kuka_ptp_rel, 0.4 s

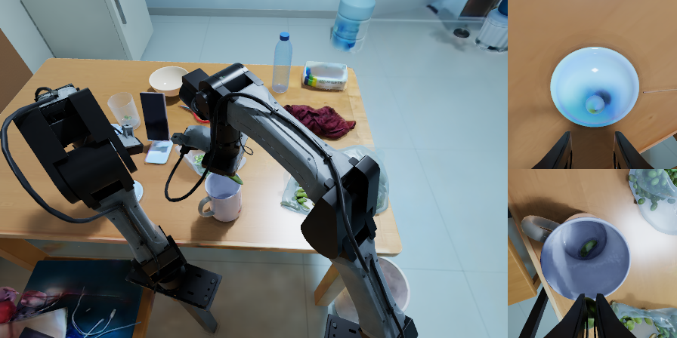R joints 62 130 139 -90 0 -30, 215 174 183, 7 12 -99, 100 2 7, 8. L joints 57 97 70 -63 0 83, 163 476 90, 0 0 -100, -45 -89 0, 31. Camera -124 -6 698, 57 19 -80, 32 -95 0

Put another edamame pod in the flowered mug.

R: PTP_REL {A1 0.79, A2 7.52, A3 2.21, A4 0.36, A5 0.11, A6 1.25}
R: GRIP(7.2)
L: GRIP(31.9)
